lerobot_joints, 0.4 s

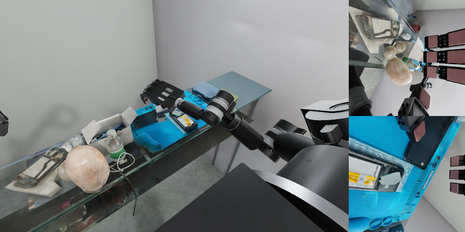R joints 136 -57 -117 -100 19 39 5, 671 -347 53, 42 68 -60, 84 -55 -3, 100, tips -31 88 163, 22 193 214, 18 219 189, 19 239 159. L joints 7 52 146 82 23 25 41, 588 174 282, -59 -78 19, -74 62 26, 40, tips -21 -99 156, -32 -139 155, -37 -159 131, -36 -177 103. Torso joints 166. Base. Head -36 41. Camera 96 -37 595, 61 -43 -66, -58 -82 0
{"right_j1.pos": 136.2, "right_j2.pos": -57.4, "right_j3.pos": -116.5, "right_j4.pos": -100.1, "right_j5.pos": 18.8, "right_j6.pos": 38.8, "right_j7.pos": 4.9, "right_grip.pos": 85, "right_thumb_x.pos": -31.4, "right_thumb_y.pos": 88.5, "right_thumb_z.pos": 163.3, "right_index_x.pos": 22.1, "right_index_y.pos": 193.4, "right_index_z.pos": 213.9, "right_middle_x.pos": 18.1, "right_middle_y.pos": 218.6, "right_middle_z.pos": 188.9, "right_ring_x.pos": 18.5, "right_ring_y.pos": 238.6, "right_ring_z.pos": 159.0, "left_j1.pos": 7.0, "left_j2.pos": 51.7, "left_j3.pos": 145.6, "left_j4.pos": 81.8, "left_j5.pos": 22.8, "left_j6.pos": 25.5, "left_j7.pos": 40.8, "left_grip.pos": 33, "left_thumb_x.pos": -20.6, "left_thumb_y.pos": -99.3, "left_thumb_z.pos": 155.6, "left_index_x.pos": -32.3, "left_index_y.pos": -138.6, "left_index_z.pos": 155.2, "left_middle_x.pos": -37.1, "left_middle_y.pos": -159.1, "left_middle_z.pos": 130.9, "left_ring_x.pos": -36.3, "left_ring_y.pos": -176.6, "left_ring_z.pos": 103.4, "t1.pos": 165.7, "forward.pos": 0.0, "left.pos": 0.0, "turn_left.pos": 0.0, "pan.pos": -36.2, "tilt.pos": 41.4}

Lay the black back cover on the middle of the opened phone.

{"right_j1.pos": 136.4, "right_j2.pos": -58.2, "right_j3.pos": -116.4, "right_j4.pos": -100.1, "right_j5.pos": 18.5, "right_j6.pos": 39.7, "right_j7.pos": 4.9, "right_grip.pos": 85, "right_thumb_x.pos": -30.8, "right_thumb_y.pos": 88.7, "right_thumb_z.pos": 163.3, "right_index_x.pos": 22.5, "right_index_y.pos": 193.8, "right_index_z.pos": 214.2, "right_middle_x.pos": 18.6, "right_middle_y.pos": 218.9, "right_middle_z.pos": 189.1, "right_ring_x.pos": 18.9, "right_ring_y.pos": 238.9, "right_ring_z.pos": 159.2, "left_j1.pos": 7.0, "left_j2.pos": 51.7, "left_j3.pos": 145.6, "left_j4.pos": 81.8, "left_j5.pos": 22.8, "left_j6.pos": 25.5, "left_j7.pos": 40.8, "left_grip.pos": 32, "left_thumb_x.pos": -19.9, "left_thumb_y.pos": -99.4, "left_thumb_z.pos": 155.8, "left_index_x.pos": -32.4, "left_index_y.pos": -138.6, "left_index_z.pos": 155.3, "left_middle_x.pos": -36.7, "left_middle_y.pos": -159.9, "left_middle_z.pos": 131.5, "left_ring_x.pos": -36.4, "left_ring_y.pos": -176.5, "left_ring_z.pos": 103.3, "t1.pos": 165.7, "forward.pos": 0.0, "left.pos": 0.0, "turn_left.pos": 0.0, "pan.pos": -36.2, "tilt.pos": 41.4}
